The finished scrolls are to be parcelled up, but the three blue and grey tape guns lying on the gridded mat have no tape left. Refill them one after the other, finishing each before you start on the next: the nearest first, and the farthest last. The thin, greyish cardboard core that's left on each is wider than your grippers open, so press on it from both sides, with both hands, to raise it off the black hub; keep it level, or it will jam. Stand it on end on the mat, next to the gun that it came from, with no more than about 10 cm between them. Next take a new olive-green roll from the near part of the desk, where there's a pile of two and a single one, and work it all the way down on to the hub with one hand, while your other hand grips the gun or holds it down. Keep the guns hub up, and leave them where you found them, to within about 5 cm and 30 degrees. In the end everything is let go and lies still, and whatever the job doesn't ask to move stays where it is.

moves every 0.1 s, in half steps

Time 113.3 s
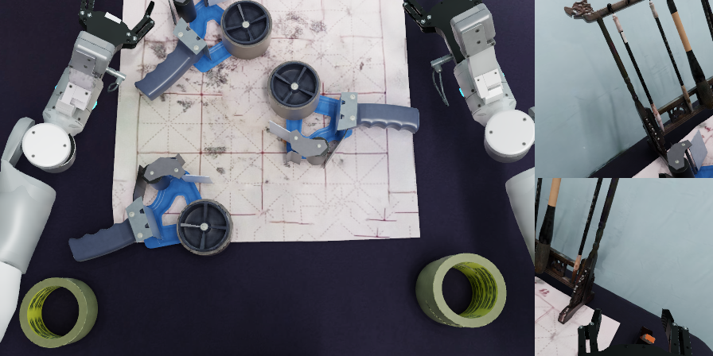C578 R559670364472505596589464528072e597651224 L444677362534506594587536466073e401654225

R489500489500496498460 L502500490496502502460
R479500477500490494460 L505502478490504504460
R453502446497476486460 L508502450479510511460
R434502423495468482474 L512504427471514515474
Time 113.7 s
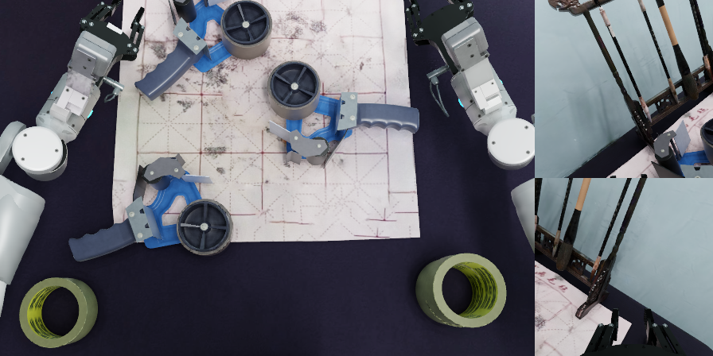C578 R552670357461508592583459538025e601649221 L445678355538519591583535458024e395650221

R421504406493462478486 L517500405463518522486
R415504396495458476495 L523502391455520524495
R415504394495458474500 L522498385455522524500
R413504394495458474500 L522498387455522524500
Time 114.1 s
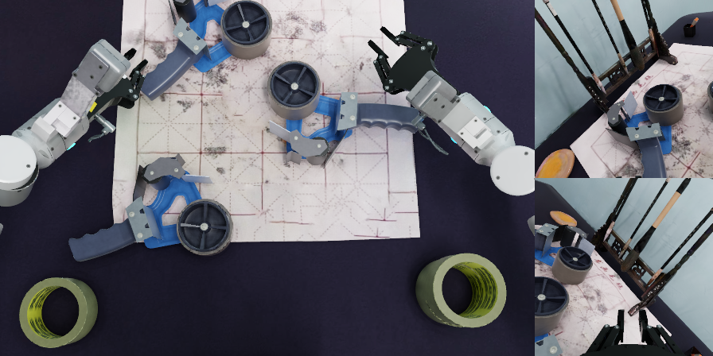C578 R535670337439520577561449561016e610642216 L449680333543554572571530436015e382638215

R413502394495456476500 L520500387455522524500
R415502396495456476500 L521496391457522524500
R415502396495458476500 L519496391455522524500
R413498396495458476500 L521496391455522524500
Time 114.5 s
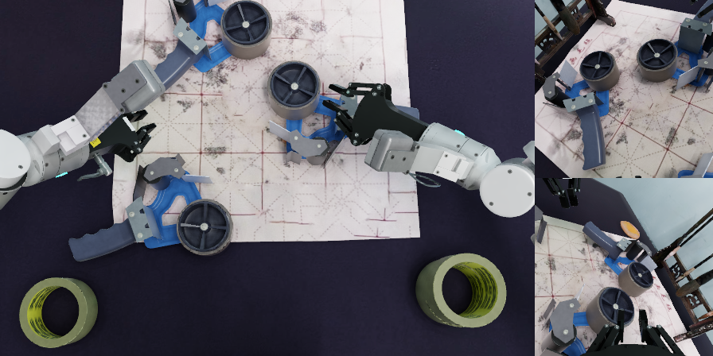C578 R517672315423535554530445578016e615636216 L453681309541582541555514418015e376628220

R415504398495458476500 L521496395457522524500
R415506400497458478500 L521496395457522524500
R415518402497460478500 L521496395457522524500
R413526404497460480500 L507498394455524530500e498326624
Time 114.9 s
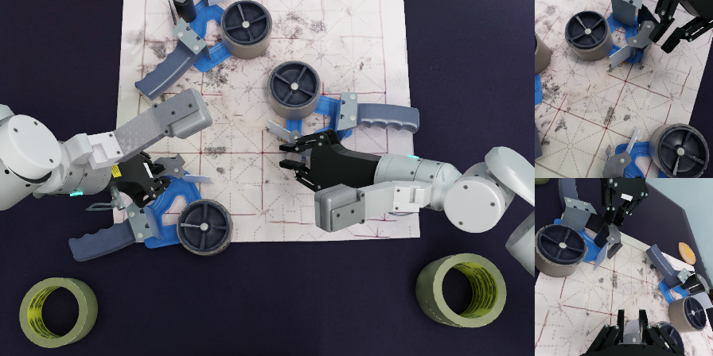C578 R500676295419551529496446584016e613637221 L460681289534593511541496409015e375616234

R420532412495462482500 L498500388452522532500e520318627
R428534421495466484500 L488502382448522537500e540322626
R449524446498476490500 L475502403458516536500e543348602
R466516468500486494500 L463500432470510534500e542376576
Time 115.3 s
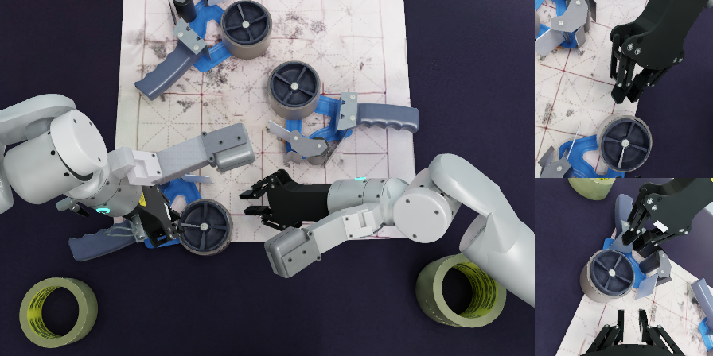C578 R488682281420559510473449582016e607642228 L463682270522596483532476408015e378598250

R485510487500494496500 L465498474487504523500e526424537
R494502494 L484498505500502508500
L498500504
hold
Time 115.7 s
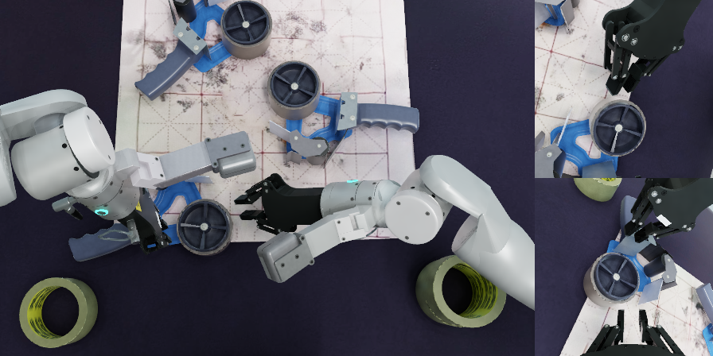C578 R487683280421560509471450582016e606642229 L460682269516597480532476409015e381590254

hold
R498512498 L500510502
R498524498 L500522500
R496542498 L498542496
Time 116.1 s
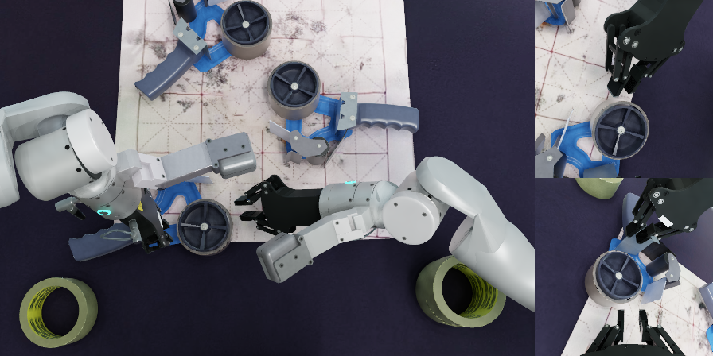C578 R487686280421560509471450581016e606643229 L460684270516597481532476408015e382590255

R494556496500502500500 L498556496e519492523
R490556494 L500554496498502500500e523486529
R488548493 L496546500
R490532494 L500534500
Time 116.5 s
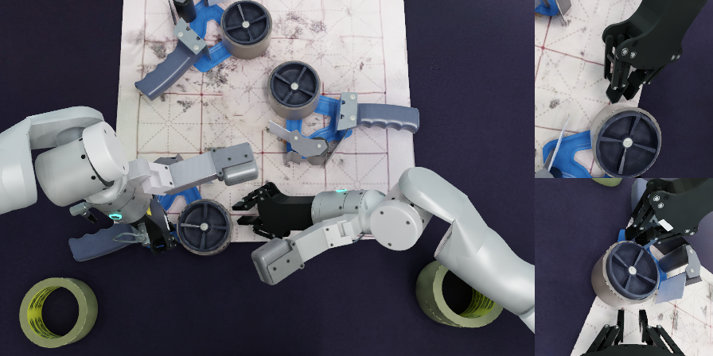C578 R485696279421560510472450582016e603646228 L460694269516597480531476408015e385590259

R494522494 L500524498
R494510496 L502512500e513490513
R492504496 L504504500e513484513
R486500495 L508500506
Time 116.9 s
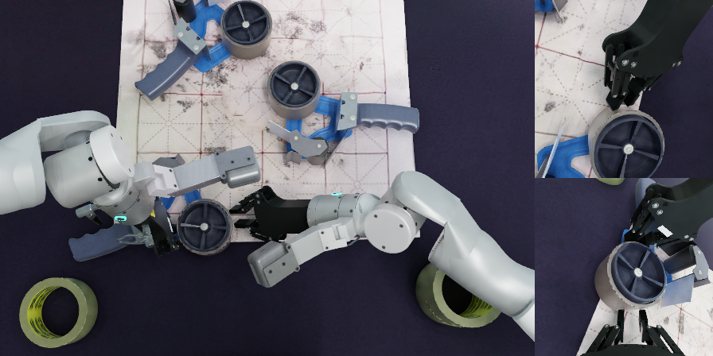C578 R484698279421560510472450582016e602647227 L461696269516597479532475408015e387589261

R482500495 L516500507
R484498493 L514500507
R486496491 L514498505
R487494489 L514496505
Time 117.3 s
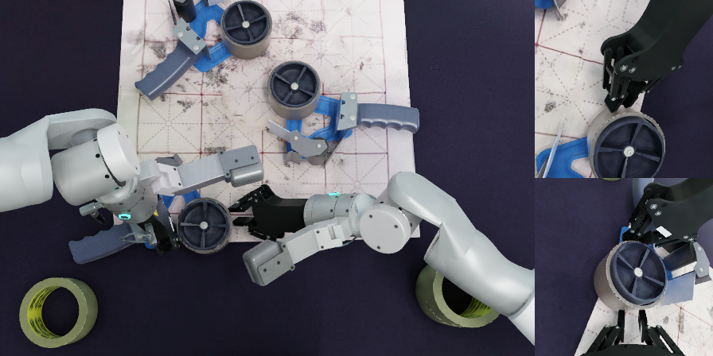C578 R483698279422561511472450582015e601647228 L461697269514597479532476409014e388589262

R487494489 L514494505
R487494489 L514494505
R487494489 L514494505
R487494489 L514494505
R487494489 L514494505
R490490491 L514496505
R492486490 L514496505
R492480490 L514492505
R492478492 L516490505
R492472494 L516480505e506482504
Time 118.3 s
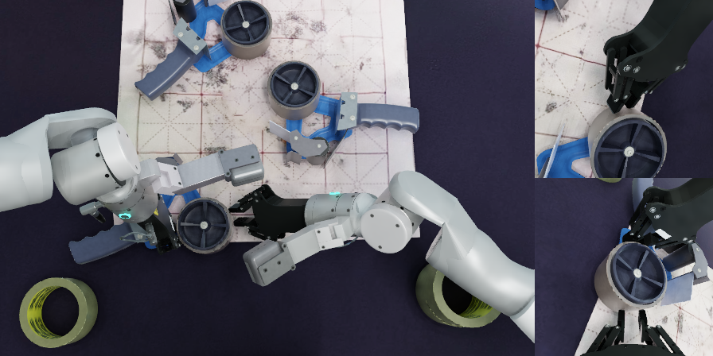C578 R484697279422562510472451582015e602647228 L461696270514597479532475409014e388589262

R492464494 L516472505e504476502
R492456494 L516464505
R492452492 L516458503
R492446494 L514452505
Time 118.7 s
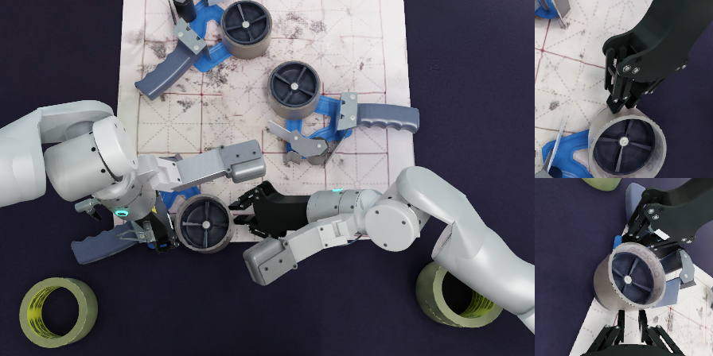C578 R484690279422562510472451582015e603645229 L461690270514597479532476408014e388584261

R492442494 L514450505
R490442494 L514450505e502462490
R490444494 L512450505e504458490
R490462493 L512468505
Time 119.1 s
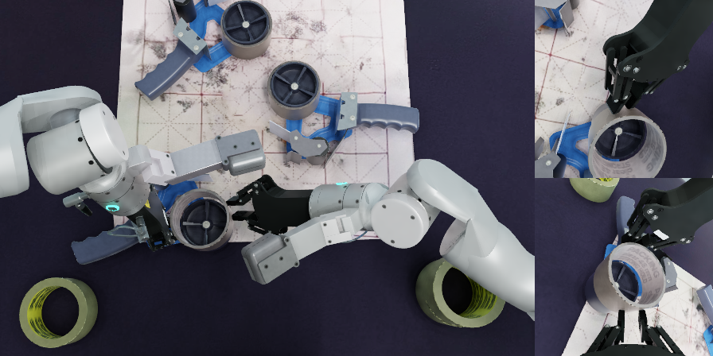C578 R484682280422562510472451582015e604644230 L461682270514597479532476408014e388578259

R490480493 L512486503
R490488491 L512494501
R490488491 L512496501
R490490491 L512496501
R490490491 L512496501
R490490491 L512496501
R490490491 L512496501
R500490492 L522496505
R510490496 L532496508
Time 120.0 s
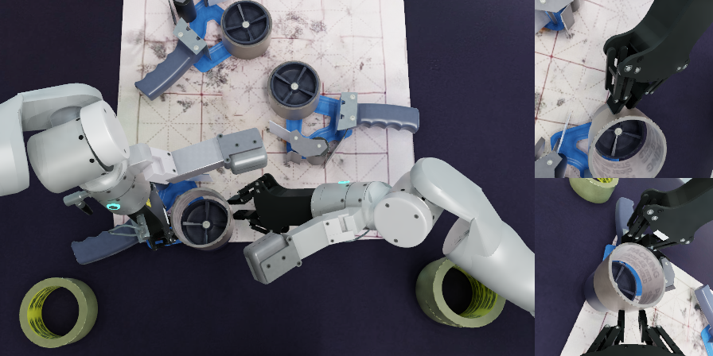C578 R485681280422561510472450582015e605643230 L463681270514597479532476409014e390577261

R538490506 L561494517
R559492511 L581494522e569482553
R579496518 L600494529e587476560
R587498520 L608492535
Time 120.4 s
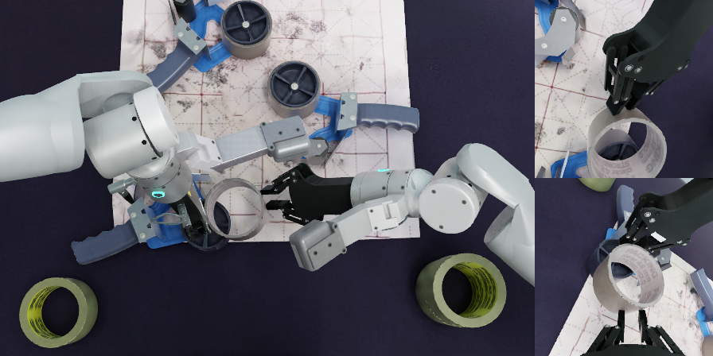C578 R499680284421561510472450582015e612637226 L476681274513597478533475409014e402575270

R579510518 L600502533504502496500
R567524515 L587514528504502496500
R538544506 L561538517
R520560501 L541556510502500494500e543526524
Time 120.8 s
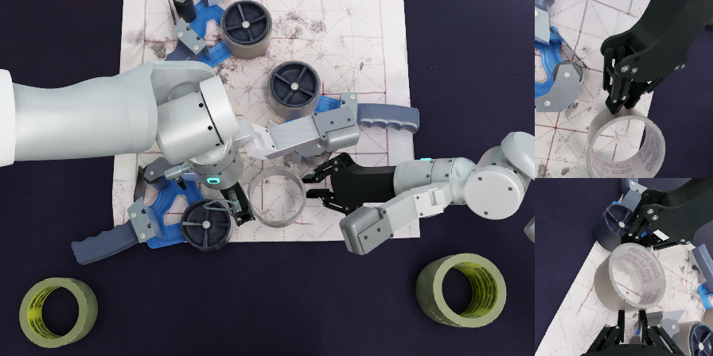C578 R512687288422561511472449582015e617632223 L489687278514597480532477408014e415578277

R502564492 L524562503e531530519
R492560490 L514560501
R487540489 L510542502
R487522489 L510524502
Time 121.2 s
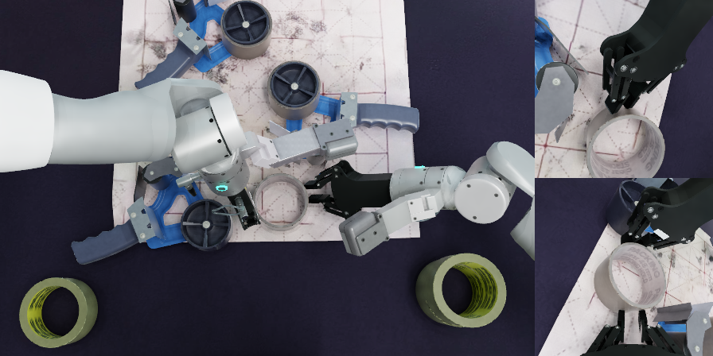C578 R512698288422561511472450582015e615635223 L490698278514597480532476408014e419583280

R488506491 L510508504
R488500491 L510500504
R487498489 L510498504
R489498489 L510498504
R489498489 L510498504
R489498489 L510498504
R489498489 L510498504
R489498489 L510498504
R492498490 L508498502
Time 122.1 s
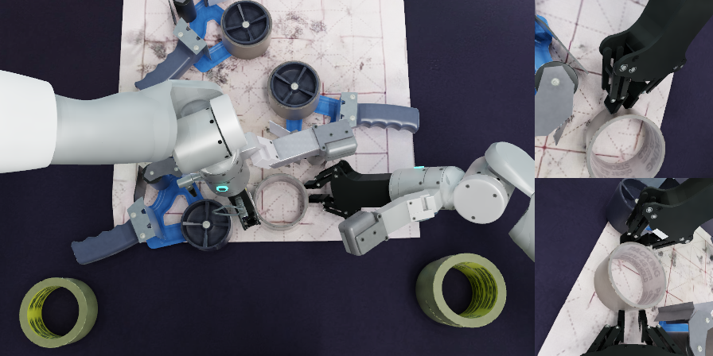C578 R512698288422561511472450582015e614635223 L490698278514597479532476408014e419584280

R494498490 L506498502
R500498492 L502496500
R506498496 L496496498
R516476499 L490470498
